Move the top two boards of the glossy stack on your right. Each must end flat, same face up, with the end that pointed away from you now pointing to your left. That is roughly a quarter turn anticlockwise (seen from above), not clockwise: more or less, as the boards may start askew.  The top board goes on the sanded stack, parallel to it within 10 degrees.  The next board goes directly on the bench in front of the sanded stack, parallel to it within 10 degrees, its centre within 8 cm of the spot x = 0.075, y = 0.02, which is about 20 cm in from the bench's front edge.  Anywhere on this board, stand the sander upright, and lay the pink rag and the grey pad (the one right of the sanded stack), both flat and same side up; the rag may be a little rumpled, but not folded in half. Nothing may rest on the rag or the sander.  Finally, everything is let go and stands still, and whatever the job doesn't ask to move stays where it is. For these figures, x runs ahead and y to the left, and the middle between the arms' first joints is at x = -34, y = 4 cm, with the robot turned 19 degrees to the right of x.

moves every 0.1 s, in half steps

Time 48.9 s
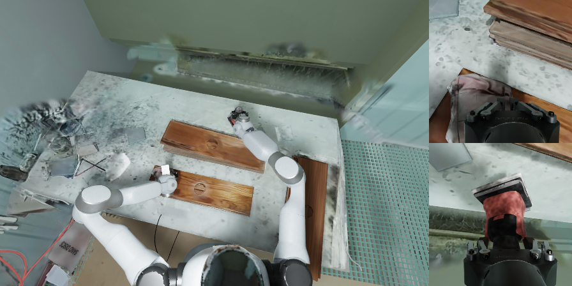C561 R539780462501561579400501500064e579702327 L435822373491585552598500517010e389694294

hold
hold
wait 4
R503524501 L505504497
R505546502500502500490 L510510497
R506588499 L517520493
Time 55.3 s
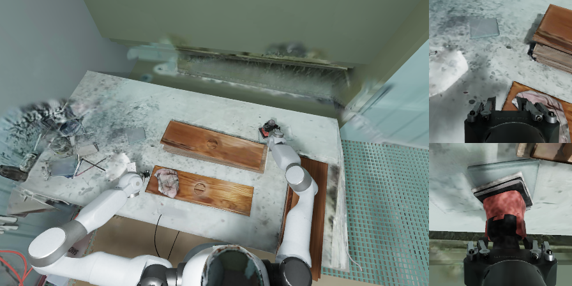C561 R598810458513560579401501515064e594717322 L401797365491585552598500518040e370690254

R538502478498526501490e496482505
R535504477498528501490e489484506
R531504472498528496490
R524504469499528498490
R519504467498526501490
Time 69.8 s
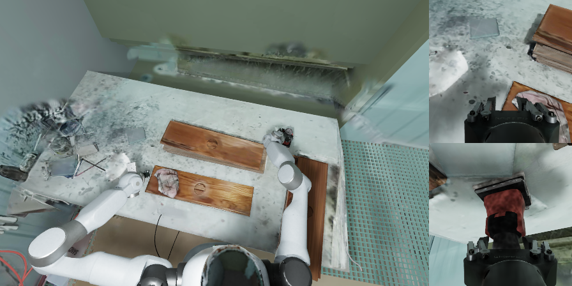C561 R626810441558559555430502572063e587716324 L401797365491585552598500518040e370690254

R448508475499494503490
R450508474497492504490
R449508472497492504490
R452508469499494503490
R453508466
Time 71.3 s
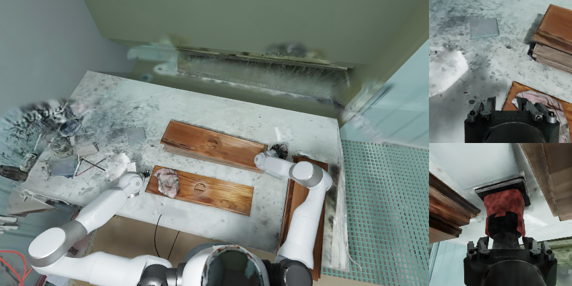C561 R613810411558559556430501572063e598695321 L401797365491585552598500518040e370690254

R467510450
R467510450
R466510448
R466508448e519496490
R465508446e548520479
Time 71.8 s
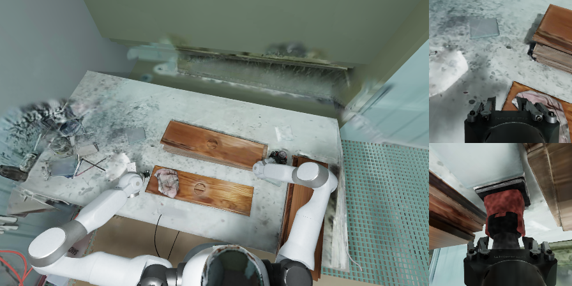C561 R610810399559558556430502571063e602693319 L401797365491585552598500518040e370690254

R463510447497498504490
R460512451497498506490
R457512453497496508490
R461510460498494505490e539536475
R464510467498496505490
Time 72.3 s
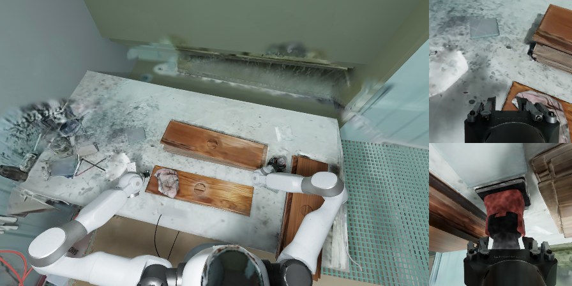C561 R607810388558559556430502571063e615701312 L401797365491585552598500518040e370690254

R470508482497496504490
R474508493497494504490
R476508497497494504490
R476508497
R476508497
R476508497
R478508498
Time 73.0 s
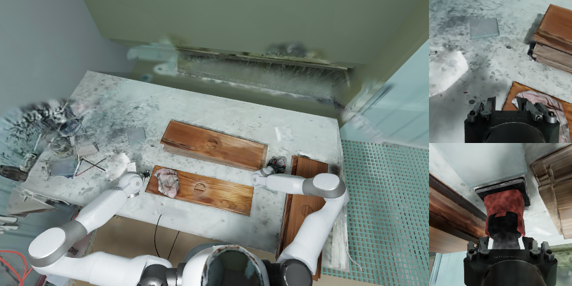C561 R606810387558559556430501571063e616703311 L401797365491585552598500518040e370690254

R478508498
R482506496
R485506497
R487506498
R489506497
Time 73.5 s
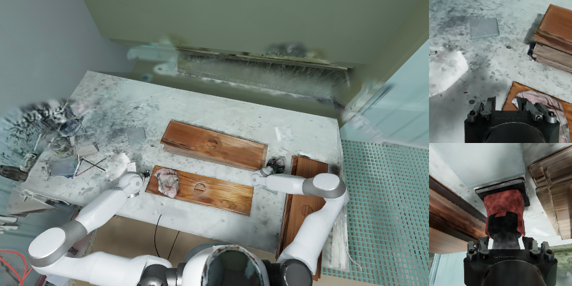C561 R605810387557560556429501571063e616703311 L401797365491585552598500518040e370690254

R489506497
R489506497
R489506497
R489506497
R489506497
R489506497
R489506497
R489506497
R495504498500498500514
R500500500500498500510
R500500500498498501512
R504496503500500500506
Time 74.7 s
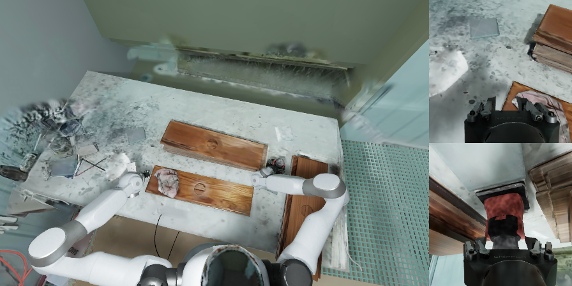C561 R604811386556561556428502569074e617703311 L401797365491585552598500518040e370690254

R505494504
R503494505
R503494505
R503494505
R505500504
R506504506
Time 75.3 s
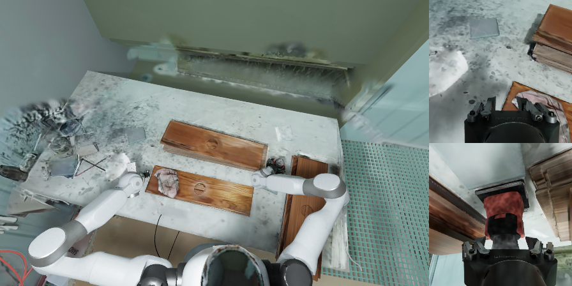C561 R604811387556560557428501570076e617703311 L401797365491585552598500518040e370690254

R506508503
R505512502e508520494
R503508501500500500460e508518494
R504506498500502500460
R502502499500502500460
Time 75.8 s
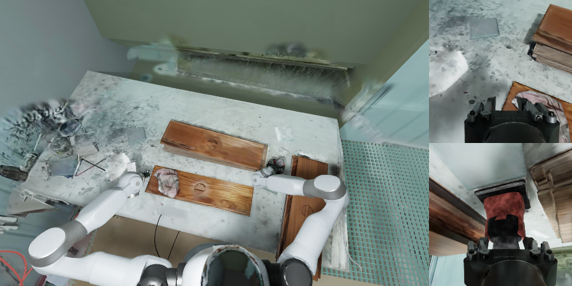C561 R605812388556560557428501570063e618705310 L401797365491585552598500518040e370690254

R502502499500500500460
R500502500500500500460
R500502500500500500460
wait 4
R503492501
R505482504
R508446503
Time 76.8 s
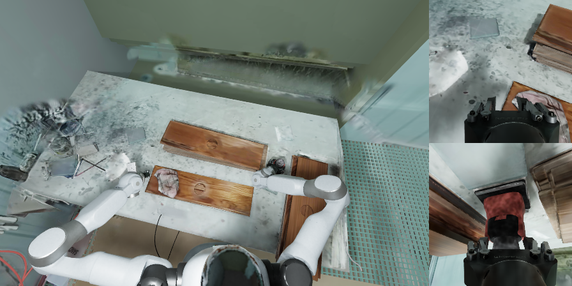C561 R606811386556561556428503569063e619703309 L401797365491585552598500518040e370690254

R509412504
R505372504505498502490
R499352498505494502490
R481362481505488502490
R460382471505482502490e541448445
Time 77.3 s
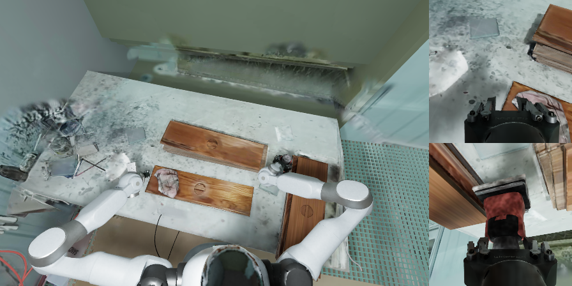C561 R606785381553562558425503566063e628689299 L401797365491585552598500518040e370690254

R418426455504468500490e527468461
R389456448505460502490
R369478436501454502490
R368484434503452501490
R363488441503452501490
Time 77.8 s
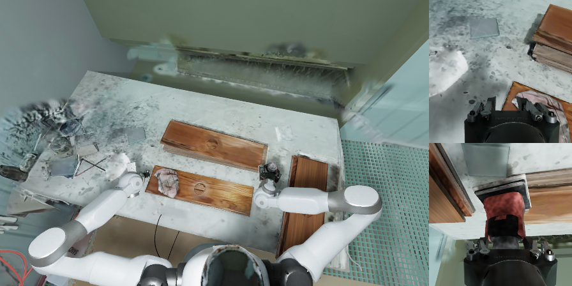C561 R578779366529561573406502535063e629685296 L401797365491585552598500518040e370690254

R359494443503454501490
R357504460503458501490
R355518470501462502490e440532566
R354524484504464503490e433548569
R349528489504466503490
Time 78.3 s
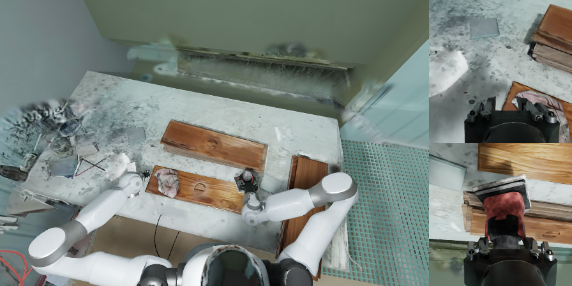C561 R542785356502562579400502501063e615690310 L401797365491585552598500518040e370690254

R353530492503468501490
R351526493503468501490e415548554
R350526493504466503490e417550544
R351528493502468504490
R359528495504470503490
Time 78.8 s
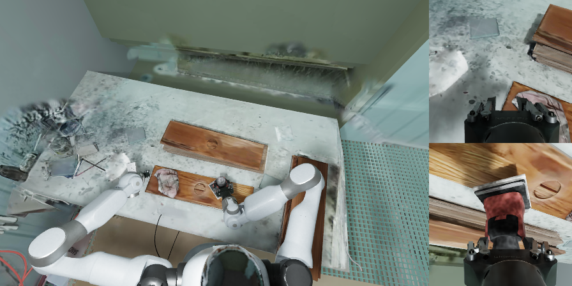C561 R506795352480562576404502472063e593702323 L401797365491585552598500518040e370690254

R363526498504470503490
R398532500504478503490
R429538503504488503490
R467538506503494501490
R485532506
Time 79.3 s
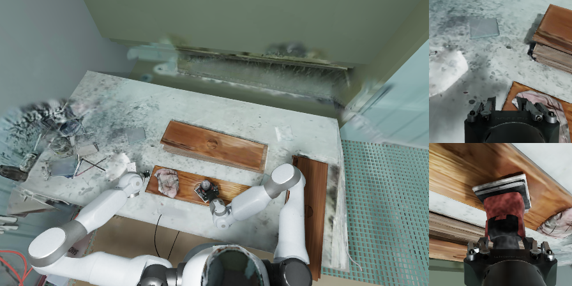C561 R488807350469562572409501459063e580710326 L401797365491585552598500518040e370690254

R495514507
R493502508
R494496506e504510498
R496496505e504510498
R496496502
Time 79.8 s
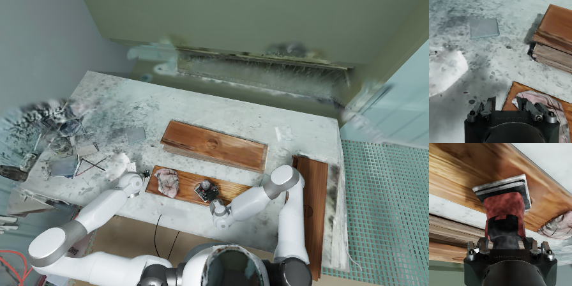C561 R487809351468561573409501459063e580713326 L401797365491585552598500518040e370690254

R496496502
R497496504
R497496504
R496496502
R498496501
R498496501
R498496501
R498496501
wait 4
R498498501501500502523
R498498501501500502523
R500500500500500500520
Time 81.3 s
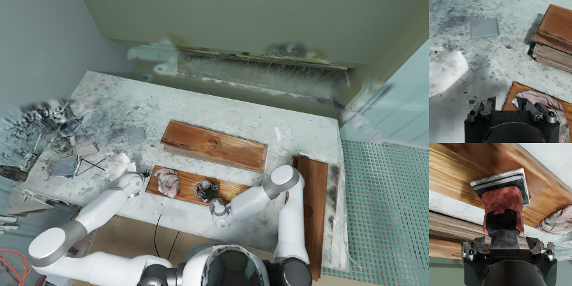C561 R486807352467559573409500459081e580713326 L401797365491585552598500518040e370690254

R508512494498500496507
R506510494
R504508495
R504504498
R502504499
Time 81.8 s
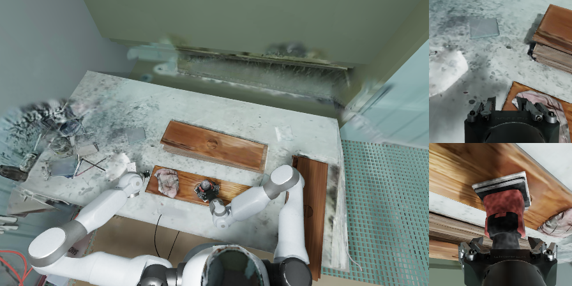C561 R487808352468560573409501459085e580713326 L401797365491585552598500518040e370690254

R503490494
R505476488
R509446482500500500496
R513426477
R528432481488506495474
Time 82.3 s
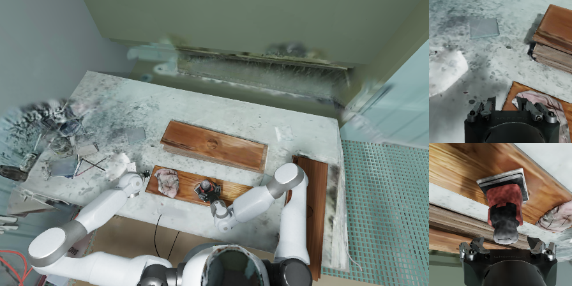C561 R490799347470563572408502460078e583706326 L401797365491585552598500518040e370690254

R545450487478510489476
R562468510467518484461
R578494520456524476473e541430483
R592500537454528477483e540434481
R601500546457528478495
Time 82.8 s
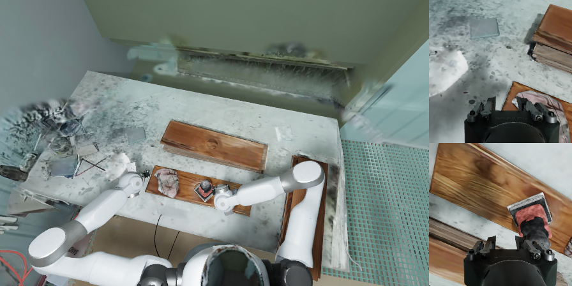C561 R511798346497590543404509474036e594692322 L401797365491585552598500518040e370690254

R620510547458532481500
R628514550462534484500
R639518549475538479500e524476485
R644520551488538473500e500472496
R640520542493532461500
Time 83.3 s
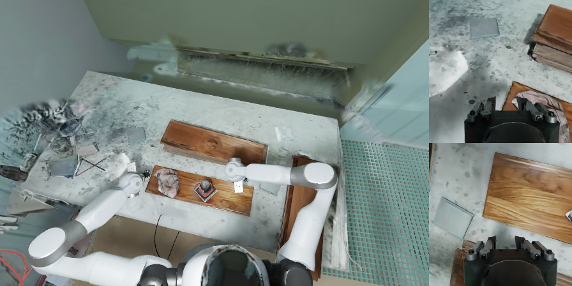C561 R546803355526595515404526500036e599688319 L401797365491585552598500518040e370690254

R631518539495532453500
R612518532494528446500e403496535
R605520528492528441500e378508539
R590524534494522446500
R573538532495518457500
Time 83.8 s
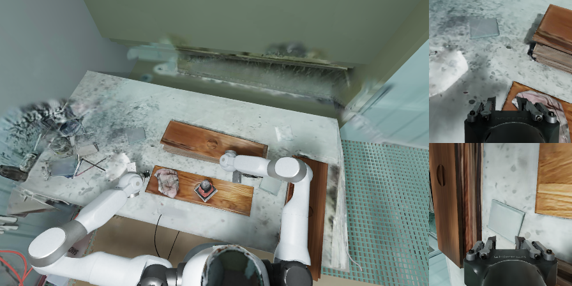C561 R573809361568573498428567517036e578693326 L401797365491585552598500518040e370690254

R544562520496512475500e417560514
R524572519500506487500e432558509
R513556516501502493500
R506542511
R502520508
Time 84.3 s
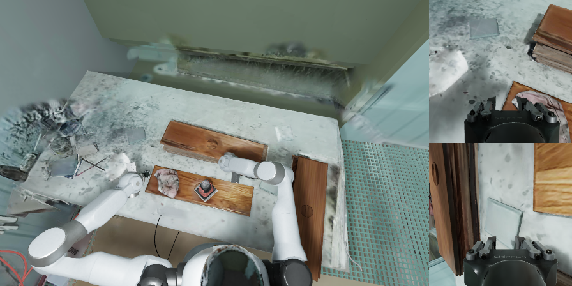C561 R577823364574567494435574518036e566705328 L401797365491585552598500518040e370690254

R502506504e491498500
Re491492500
R501496506
R500496504
R500498504
R499498503
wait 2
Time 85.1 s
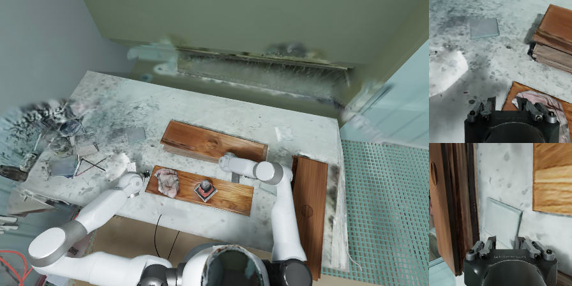C561 R577823364574567494435574518036e564705328 L401797365491585552598500518040e370690254

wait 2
R502510499
R503520496
R505532493
R504540491
R503534494
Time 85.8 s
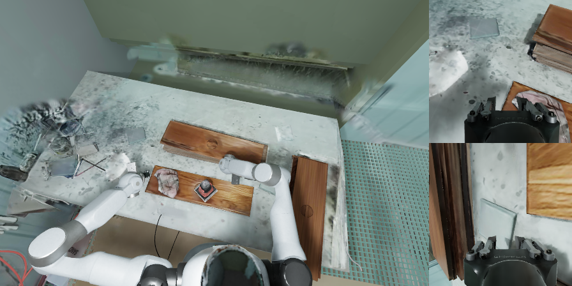C561 R578829363574567494435574519036e563709328 L401797365491585552598500518040e370690254

R503524496e484512499
R502516499e484504499
R503510501
R502506499
R501506497
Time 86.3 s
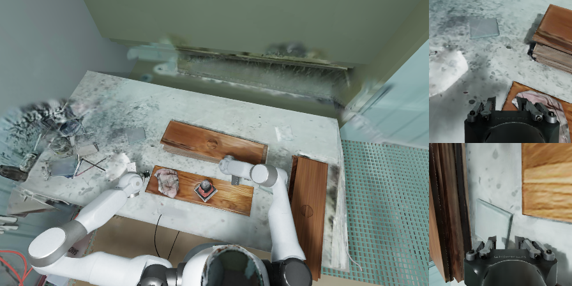C561 R578831364574567494435574519035e561711328 L401797365491585552598500518040e370690254

R500506496
R502506495
R502506495
R500506496
R500506496
R502504495
R502504495
R500504496
R500504496
R500504496
R500504496
R502504495
R502502495
R508500494
R514500493
R520500492
R527500490
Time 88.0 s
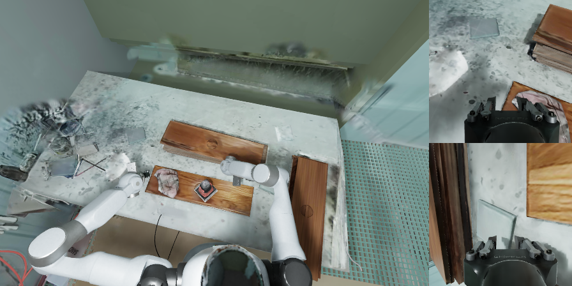C561 R581831362574567494435574519034e563710328 L401797365491585552598500518040e370690254

R528500490
R531500490
R529500491
R500500500
R500500500
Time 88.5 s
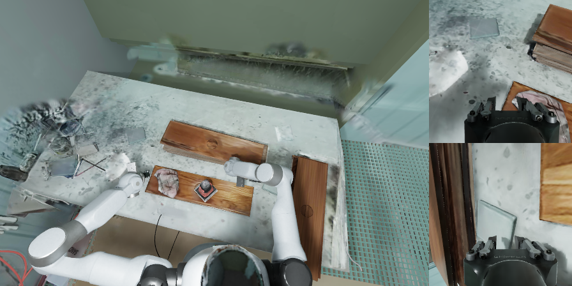C561 R585831361575566494436574519034e566708328 L401797365491585552598500518040e370690254

R495500503
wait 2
R497500499
R497498499
R498498496
R501496493501500502500
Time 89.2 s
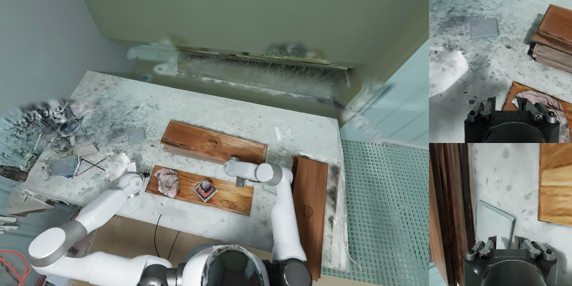C561 R585831361574567494435574519034e566708328 L401797365491585552598500518040e370690254

R510496493
R517496493
R520498496
R522498495
R522498495
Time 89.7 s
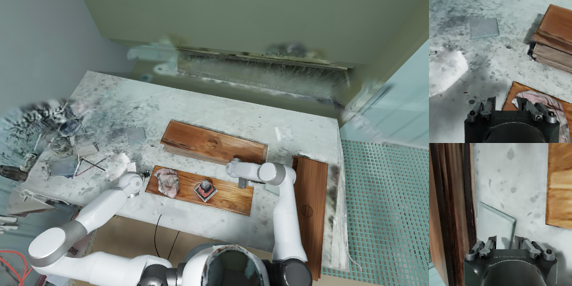C561 R588831359574567495435573519034e568706328 L401797365491585552598500518040e370690254

R520500494
R518500495
R518498495
R520498494
R515500494
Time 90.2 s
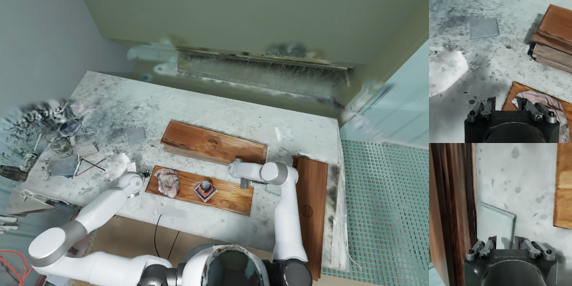C561 R590831359573568495434573519034e570705328 L401797365491585552598500518040e370690254

R515500494
R513498495
R513498495
R513500495
R514500497
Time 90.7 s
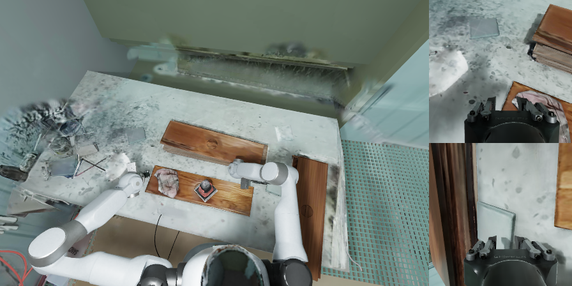C561 R590831359574567495434573519034e570705328 L401797365491585552598500518040e370690254

R512498496
R505498497
R504500498
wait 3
R504500500
R508500498
R514500497
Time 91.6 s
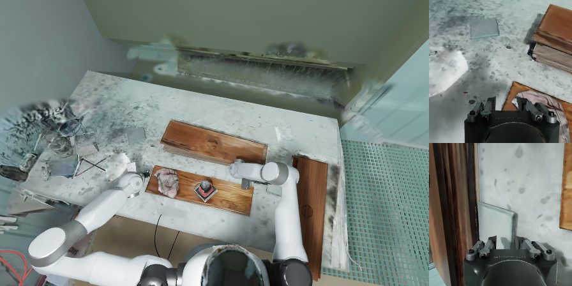C561 R592831358574567495435573519034e571705328 L401797365491585552598500518040e370690254

R520500494
R526498493500500500475
R520498494498500501475
R522490495500500500474
R530488493500500500475
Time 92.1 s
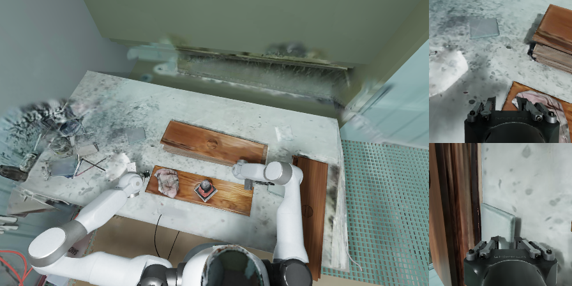C561 R595831357573569495433572519026e574703328 L401797365491585552598500518040e370690254

R535476493499500498475
R538466491
R544462488
R547462486499500494478
R537454489499502494481
